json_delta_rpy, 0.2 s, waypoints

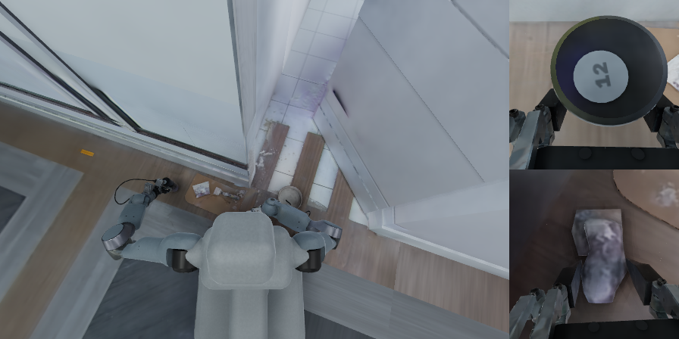R 197 11 29, -10 45 -89, 98 21 -1, 52. L 420 565 114, 57 -21 -79, -34 -94 0, 63. Camera 37 -33 1549, 32 0 -95, 0 -100 -1

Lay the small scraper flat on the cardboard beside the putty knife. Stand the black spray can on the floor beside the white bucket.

{"right": {"position": {"x": 1.5, "y": 3.9, "z": 36.2}, "rotation": {"roll": 0.6, "pitch": -0.3, "yaw": 0.2}, "grip": 0.11}, "left": {"position": {"x": 3.2, "y": -1.9, "z": 38.7}, "rotation": {"roll": -0.2, "pitch": -0.6, "yaw": -0.1}, "grip": 0.22}}
